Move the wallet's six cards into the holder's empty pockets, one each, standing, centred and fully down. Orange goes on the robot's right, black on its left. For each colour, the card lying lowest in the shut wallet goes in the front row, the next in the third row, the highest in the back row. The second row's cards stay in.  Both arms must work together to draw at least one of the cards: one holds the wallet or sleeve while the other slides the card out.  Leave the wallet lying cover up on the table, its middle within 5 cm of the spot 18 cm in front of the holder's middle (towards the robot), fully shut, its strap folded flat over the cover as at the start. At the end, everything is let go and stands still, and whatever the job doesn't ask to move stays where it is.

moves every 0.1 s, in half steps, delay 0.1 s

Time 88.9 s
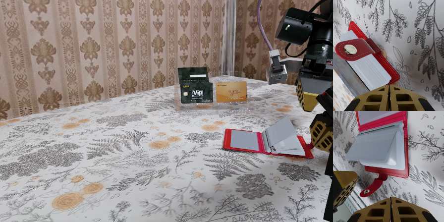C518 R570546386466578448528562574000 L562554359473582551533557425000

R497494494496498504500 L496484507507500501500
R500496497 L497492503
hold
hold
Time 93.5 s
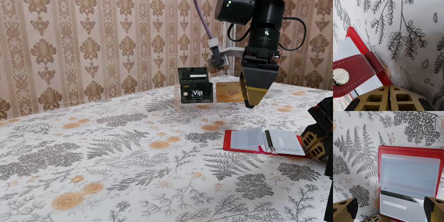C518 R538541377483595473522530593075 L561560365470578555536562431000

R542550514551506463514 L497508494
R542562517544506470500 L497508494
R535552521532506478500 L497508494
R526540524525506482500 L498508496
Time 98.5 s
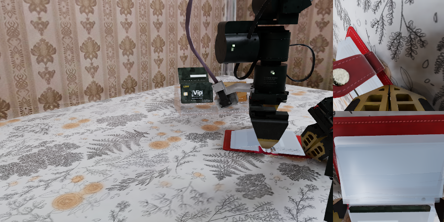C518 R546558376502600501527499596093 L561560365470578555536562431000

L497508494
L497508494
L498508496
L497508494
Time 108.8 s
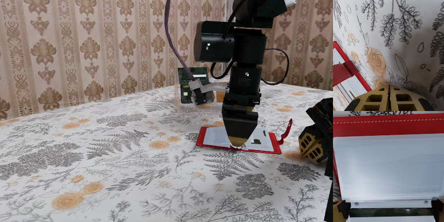C518 R534559380494600502526499597085 L559560362468580551535560428000

R539486484 L516464512508502494500
R539486484 L515468514507500495500
R541486486 L510480507
R545486484 L504494501
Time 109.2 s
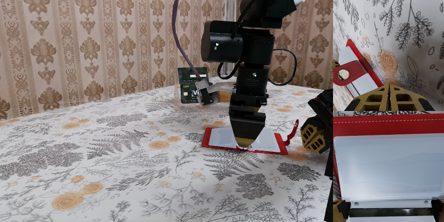C518 R536559380494600503526499597085 L560556364469579553536561430000

R548486484498504496500 L500502497
R548486484498504496500 L497502497
R542486484497504494500
R535486486497504494500
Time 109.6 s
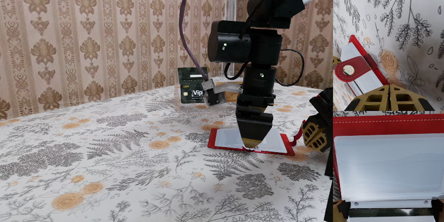C518 R539559379493600503526499596085 L561555364469579553536561430000

R531486488
R531486488
R531486488
R531486488
R525486488
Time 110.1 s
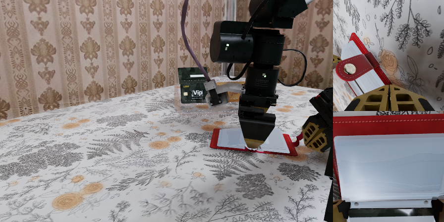C518 R540559379494600503527499596085 L561555364469579553536561430000

R515486492
R508488497
R504492501
R501496501
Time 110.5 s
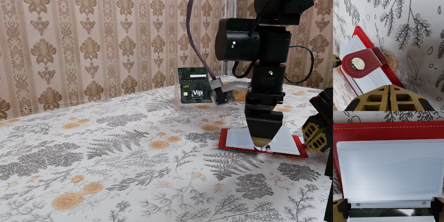C518 R543557377495600503528499596085 L561555364469579553536561430000

hold
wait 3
L493508505500502500500
R496502502 L488514508500504500500
R494504500 L486520509
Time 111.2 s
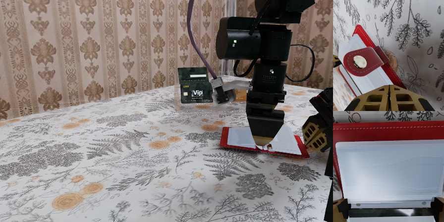C518 R543557377496600502528499596085 L561556364469579553536561430000

R494504500 L489524509
R493504499 L496520510
R492506500 L499522507
R492506500 L499528504
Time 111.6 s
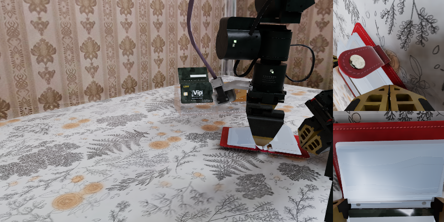C518 R543557377496600502528499596085 L560557364470578554536562430000

R492506500 L497530500
R490506499 L497530500
R490506499 L497532500
R490506499 L497528503
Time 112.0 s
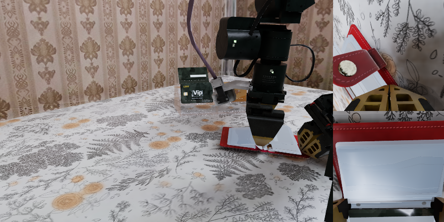C518 R543557377496600502528499596085 L560559365470578555535562430000

R493506499 L497524500
R494508500 L497520500
R493508499 L497520500
R494508500 L497520500
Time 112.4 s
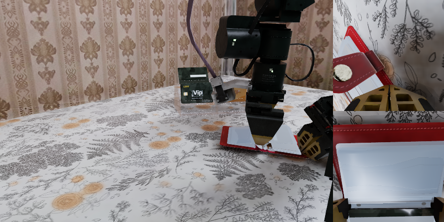C518 R543556377495600502528499596085 L560559365470578555535562430000

R496508499 L497520500
R496504499 L497518500
R496502499 L497518500
R496502499 L497518500
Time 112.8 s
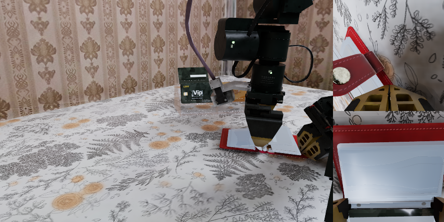C518 R543557377496600502528499596085 L560560365470578555535563430000

R496502499 L497520500
L497520497
L497518497
L497518497
L497518497
R504502498500498497504 L497518497
R508504497498498493500 L497518497
R514506497497498489500 L497518497
R517506494495500487500 L497518497
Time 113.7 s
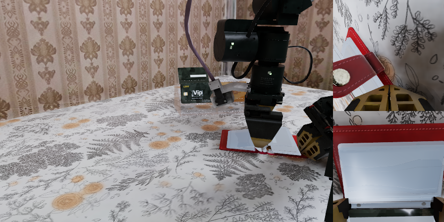C518 R542557377497600502527499596084 L560560365470578555535563431000

R518508495495500487514 L497518497
R520508496497500489500 L497518497
R520506496498500490500 L497518497
R521506501501500490493 L497518497
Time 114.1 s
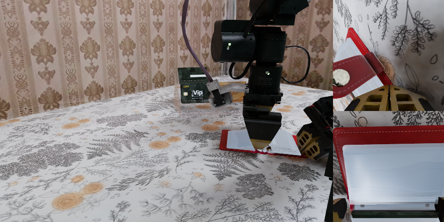C518 R542558376498600500527500596093 L560560365470578555535563430000

R520506502501500490493 L497518497
R520506502501502490495 L497518497
R519504504503502491500 L498518496
R516504504501500493500 L497518497
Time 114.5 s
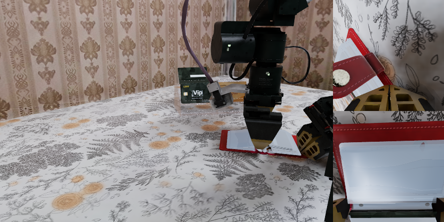C518 R543558376499600500527500596087 L560560365470578555535563431000

R511502502 L497518497
R509502503501502496507 L497518497
R507502501501500499507 L498518496
R504502501501500499505 L498518496
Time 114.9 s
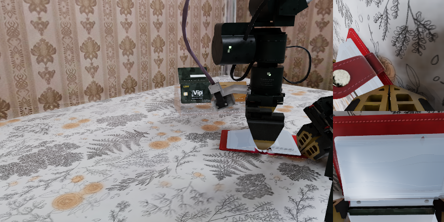C518 R544558376501600500527500596091 L560560365470578555535563431000

L498518496
L498518496
L498518496
R501496501 L497518494
R501488501 L498518496
R501482501 L498518496
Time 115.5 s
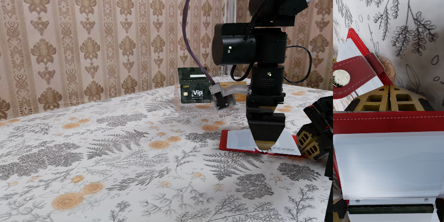C518 R544558376502600500527499596093 L560560365470578555535563431000

R500476500 L497518494
R497476500 L498518496
R494478500 L497518494
R492480500 L498518496
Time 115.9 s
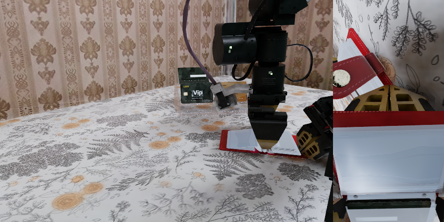C518 R546557376504600501527498596093 L560560365470578555535563431000

R490482499 L498518496
R489482498499500507500 L497518494
R489482498499500507500 L498518496
R490482499499500507500 L497518494
R490484499 L497518494
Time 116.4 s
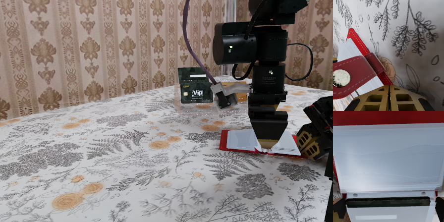C518 R546557376504600501527498596093 L560560365470578555535563431000

R491484497 L497518494
R493486499 L497518494
R493486499 L498518496
R494488500 L498518496
R496488499 L498518496
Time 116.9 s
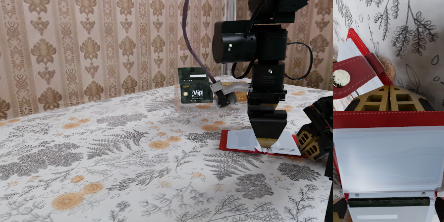C518 R545557376504600501527499596093 L560560365470578555535563431000

R496492499 L498518496
R496496499 L497518494
L498518496
L497518494
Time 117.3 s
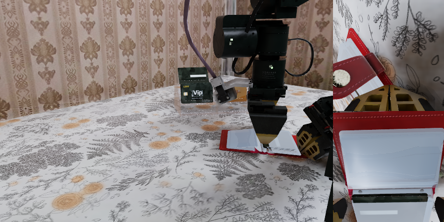C518 R545555376502600500527499596093 L560560365470578555535563431000

L498518496
L498518496
L498518496
L498518496
L498518496
R501504499500500500486 L497518494
R503504500501500499486 L498518496
R506504500500500497477 L498518496
R507506501500502497485 L498518496
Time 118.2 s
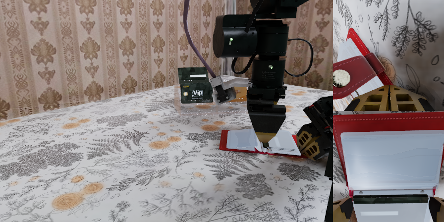C518 R544555376501600500527500596077 L560560365470578555535563431000

R508506500500502497477 L498518496
R511506500500500497485 L498518496
R510512501500502497492 L497518494
R510518501 L498518496
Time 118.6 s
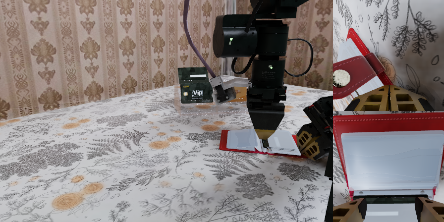C518 R544555376501600500527500596052 L560560365470578555535563431000

R513520501 L498518496
R514524502 L498518496
R519530504503502494500 L497518494
R519528504503502494500 L498518496
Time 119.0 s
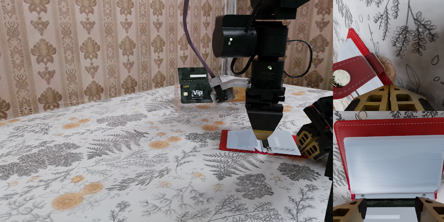C518 R543555376499600500527500596052 L560560365470578555535563431000

R519526504501502493500 L498518496
R517520502501502493500 L497518494
R517518502501502493500 L497518494
R517518502501502493500 L497518494
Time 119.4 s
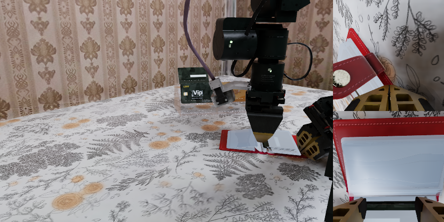C518 R543556376499600500527500596052 L560560365470578555535563431000

R517518502501502493500 L497518494
R516518504501502493500 L497518494
R511514502 L497518494
R507510501 L498518496
R506508500 L497518494
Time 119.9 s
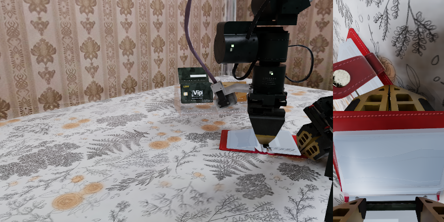C518 R545558376501600500527500596052 L560560365470578556535563431000

R504508501 L497518494
R504508501 L497518494
R504508501 L497518494
R504508501 L497518494
R504508501 L497518494
R504508501 L498518496
R504506501 L498518496
R504506501 L497518494
R504506501 L498518496
R504506501 L498518496
R503506500 L497518494
R503506500 L498518496
R503506500 L497518494
R503506500 L497518494
R503504500 L497518494
R503504500 L497518494
R499504501 L498518496
R494504503 L497518494
R489504503 L497518494
R485504505 L498518496
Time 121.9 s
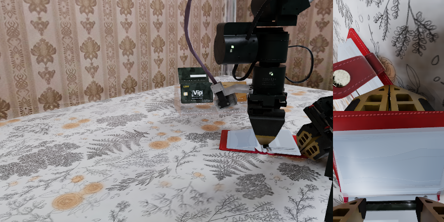C518 R545558376502600500528499596052 L560560365470577556535563431000

R480504504 L497518494
R476504502 L497518494
R477502504 L498518496
R483500503 L497518494
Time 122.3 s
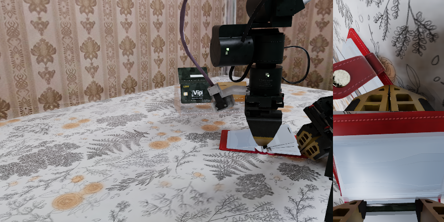C518 R544558376503600500528499596052 L560560365470577556535563431000

R489498503 L497518494
R489498503 L498518496
R489498503 L497518494
R489498503 L497518494
R489498503 L497518494
R489498503 L497518494
R497494500 L497518494
R507492498 L497518494
R507476498 L497518494
R507458498 L497518494
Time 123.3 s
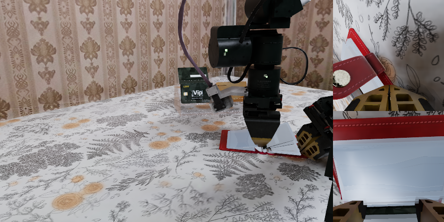C518 R543559376503600500528499596052 L560560365470577556535563431000

R518452501495498509489 L497518494
R530444503491500513489 L497518494
R547448505483500525475 L497518494
R552454499476500529481 L497518494
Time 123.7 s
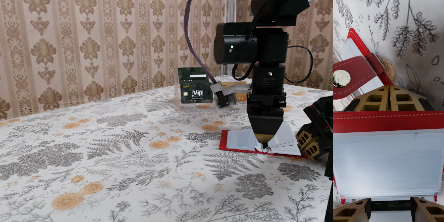C518 R546558377500600500529500596037 L560560365470577556535563431000

R538460494476498526490 L497518494494502497500
R507460490477498533484 L497518494493502499500
R488460489479498538484 L498518493493502499500
R491462489479496538493 L498518493493502499500
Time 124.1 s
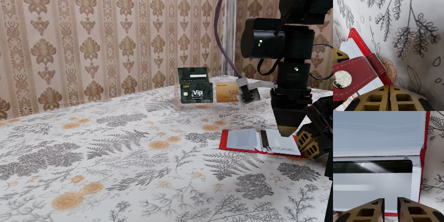C518 R557557379495600493531508595009 L560560366470577556535564431000

R490462485479496535500 L498518493493502499500
R488462486483496530500 L497518492493502499500
R488468489485496527496 L497518492493502499500
R487474491488494522500 L497518492493502499500
